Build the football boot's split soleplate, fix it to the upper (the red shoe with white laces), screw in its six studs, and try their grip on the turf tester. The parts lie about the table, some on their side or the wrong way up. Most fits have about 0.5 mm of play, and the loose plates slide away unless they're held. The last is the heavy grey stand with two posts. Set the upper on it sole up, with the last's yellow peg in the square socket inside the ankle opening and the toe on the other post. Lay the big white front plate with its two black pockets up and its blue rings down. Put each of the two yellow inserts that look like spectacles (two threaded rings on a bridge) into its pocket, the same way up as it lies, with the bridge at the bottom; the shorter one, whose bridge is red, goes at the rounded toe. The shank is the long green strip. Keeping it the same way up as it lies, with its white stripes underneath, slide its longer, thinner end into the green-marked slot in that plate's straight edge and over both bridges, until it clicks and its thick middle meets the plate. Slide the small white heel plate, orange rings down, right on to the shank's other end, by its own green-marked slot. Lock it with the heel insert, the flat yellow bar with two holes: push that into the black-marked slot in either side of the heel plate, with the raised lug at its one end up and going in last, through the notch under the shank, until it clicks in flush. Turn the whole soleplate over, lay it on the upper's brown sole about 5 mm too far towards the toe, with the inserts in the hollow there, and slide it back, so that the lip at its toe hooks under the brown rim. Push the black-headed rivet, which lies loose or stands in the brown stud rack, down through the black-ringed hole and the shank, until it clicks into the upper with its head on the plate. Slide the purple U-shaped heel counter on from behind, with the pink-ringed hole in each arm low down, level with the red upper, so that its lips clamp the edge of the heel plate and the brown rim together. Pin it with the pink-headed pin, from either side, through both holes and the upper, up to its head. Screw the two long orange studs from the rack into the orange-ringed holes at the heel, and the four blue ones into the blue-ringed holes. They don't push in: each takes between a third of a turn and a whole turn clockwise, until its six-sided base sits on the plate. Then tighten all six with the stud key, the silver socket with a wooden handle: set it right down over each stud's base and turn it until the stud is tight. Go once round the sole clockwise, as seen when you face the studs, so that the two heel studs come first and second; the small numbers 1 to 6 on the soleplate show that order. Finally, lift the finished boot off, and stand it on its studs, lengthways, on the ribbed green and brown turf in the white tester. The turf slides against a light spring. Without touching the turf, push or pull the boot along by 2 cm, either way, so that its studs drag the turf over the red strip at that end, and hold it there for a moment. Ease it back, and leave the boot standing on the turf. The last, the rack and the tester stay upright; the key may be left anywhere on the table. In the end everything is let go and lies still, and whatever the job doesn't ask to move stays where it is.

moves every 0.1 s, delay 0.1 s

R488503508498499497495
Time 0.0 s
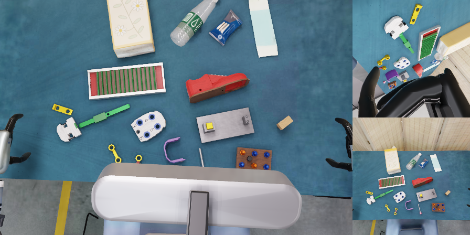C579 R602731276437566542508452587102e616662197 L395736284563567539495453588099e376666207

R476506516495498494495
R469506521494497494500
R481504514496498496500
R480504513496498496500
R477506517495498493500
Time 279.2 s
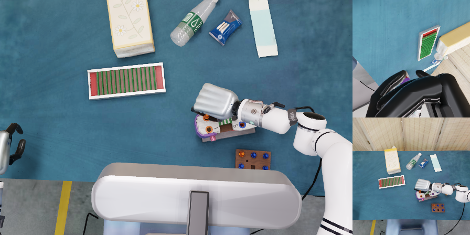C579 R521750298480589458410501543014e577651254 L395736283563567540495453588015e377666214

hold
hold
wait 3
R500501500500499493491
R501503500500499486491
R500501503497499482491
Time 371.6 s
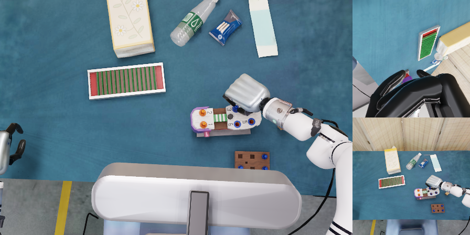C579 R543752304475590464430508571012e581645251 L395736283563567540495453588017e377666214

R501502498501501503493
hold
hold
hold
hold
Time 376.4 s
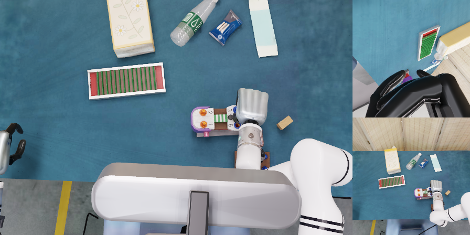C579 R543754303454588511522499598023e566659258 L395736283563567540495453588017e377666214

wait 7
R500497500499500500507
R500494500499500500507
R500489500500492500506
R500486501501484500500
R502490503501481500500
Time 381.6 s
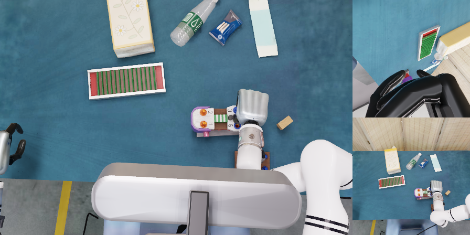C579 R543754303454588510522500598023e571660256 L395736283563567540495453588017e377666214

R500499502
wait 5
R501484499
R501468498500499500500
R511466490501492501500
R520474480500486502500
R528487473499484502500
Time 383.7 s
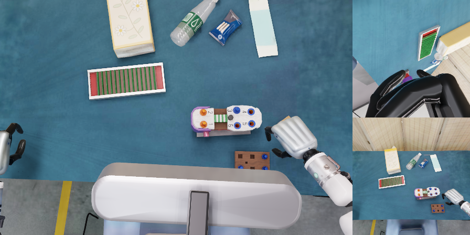C579 R567750276450583476458501591023e606646227 L395736283563567540495453588017e377666214

R504530489499494502500
R502522491499496501500
R500517494500497501500
R499516495
R499515495
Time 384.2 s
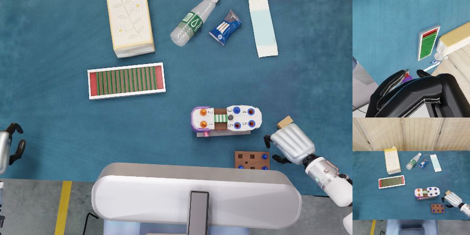C579 R569762273451583472451500587023e607657228 L395736283563567540495453588017e377666214

R499512496499499501500
R499510497
R499509497
R498508496500499501500
R499508497
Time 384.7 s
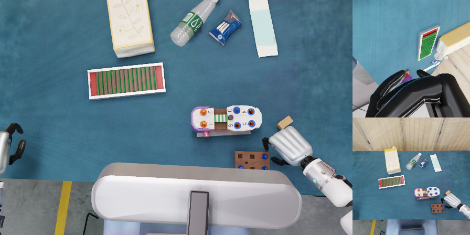C579 R569767271451582471450500586023e607663228 L395736283563567540495453588017e377666214

R499508497
R499505497
R498502497
R498501499
R498501499
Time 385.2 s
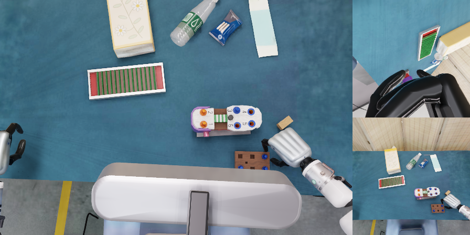C579 R569769271451582471449500586023e607665228 L395736283563567540495453588017e377666214

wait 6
R499505499
R499509498
R499510498
R499506499
R499506500
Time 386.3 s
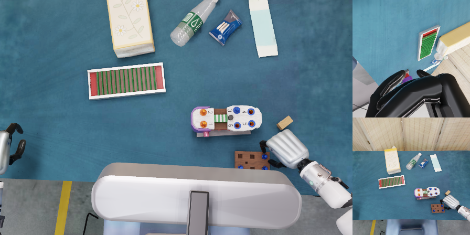C579 R568772270451582471449500586023e607668227 L395736283563567540495453588017e377666214

R500507500
R499507500
R499505500
R499503500500499500489
R500502501500499500489
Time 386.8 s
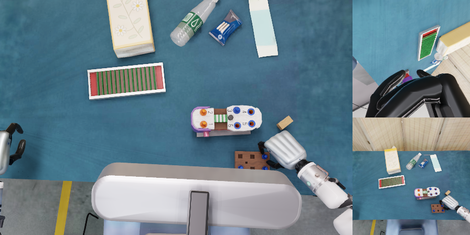C579 R568775270451582471449500586023e606671227 L395736283563567540495453588017e377666214

R499501500500499500480
R499501500500500500485
R499501500500500500492
R499500500500500500492
R500500500500500499492
hold
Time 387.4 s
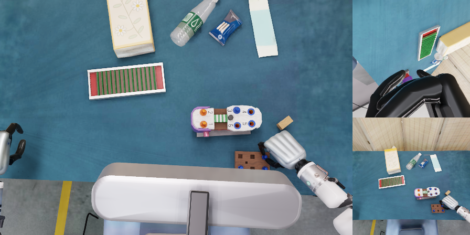C579 R568776270451582470449500586012e606672227 L395736283563567540495453588017e377666214

hold
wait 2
R501497501
R502494501
R502492502
R502492502
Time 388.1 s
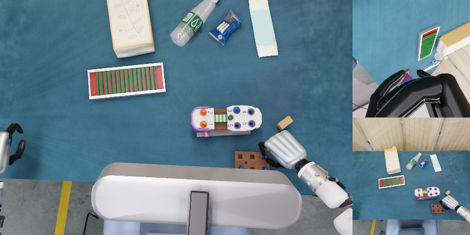C579 R568775270451582470449501586012e606670227 L395736283563567540495453588017e377666214

R500486501
R499480500
R496462504501501500492
R493448507501502500492
R490441513501504500492
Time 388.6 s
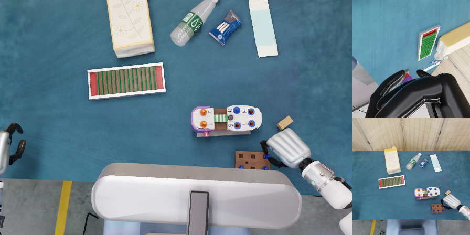C579 R567763270451582470450501586012e607659228 L395736283563567540495453588017e377666214

R488442514501505500492
R482458518501506500492
R478475521501507500492
R474483520499508501492
R484489513500506501492
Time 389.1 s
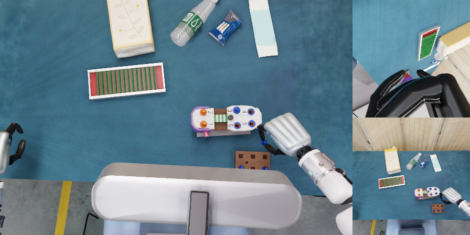C579 R559743277449582476457500590012e604639228 L395736283563567540495453588017e377666214

R483498515500506500492
R479505518500508500492
R472503518500508502492
R479504514500507502492
R487502509500504501492
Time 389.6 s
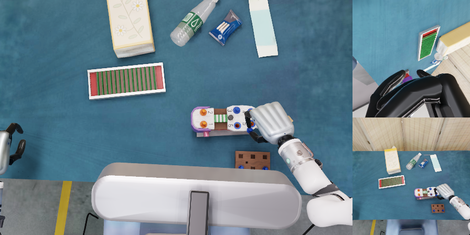C579 R549742287446582483469500595012e598641236 L395736283563567540495453588017e377666214

R492506505
R494509505500502500492
R494510504
R495508503
R496506503500501501492
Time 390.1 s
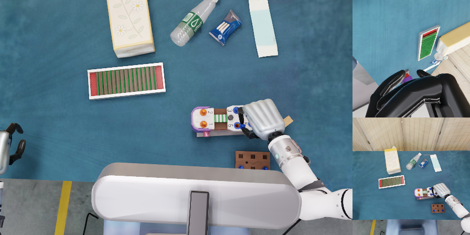C579 R545745289445582484473500596012e595646241 L395736283563567540495453588017e377666214

R496506503
R496506503500501500492
R496506503501502500492
R497504502
R499502501
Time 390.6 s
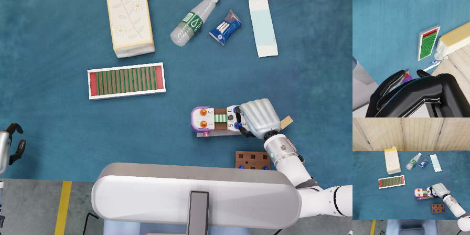C579 R544748291445582485475500597012e594649243 L395736283563567540495453588017e377666214

hold
hold
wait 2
R499503500506500505492
R499505500513499509492
R500507497516499508492
